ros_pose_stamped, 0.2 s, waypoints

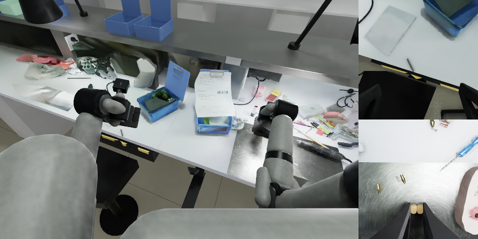R 550 -293 17, 39 -15 -91, -38 -92 -1, 15. L 510 263 160, 61 10 -79, -6 -98 -18, 89. Base. Camera 65 61 605, 70 0 -72, 0 -100 0
right_pose: {position: {x: 0.5504, y: -0.2934, z: 0.0174}, orientation: {x: 0.958, y: -0.191, z: 0.210, w: 0.038}}
right_gripper: {position: 0.0146}
left_pose: {position: {x: 0.5096, y: 0.2635, z: 0.1605}, orientation: {x: -0.943, y: 0.060, z: -0.319, w: 0.076}}
left_gripper: {position: 0.0888}
base: {forward: 0.0000, left: 0.0000, turn_left: 0.000}

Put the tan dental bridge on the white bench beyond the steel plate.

right_pose: {position: {x: 0.5478, y: -0.2933, z: 0.0218}, orientation: {x: 0.959, y: -0.191, z: 0.205, w: 0.038}}
right_gripper: {position: 0.0093}
left_pose: {position: {x: 0.5096, y: 0.2634, z: 0.1604}, orientation: {x: -0.943, y: 0.060, z: -0.319, w: 0.075}}
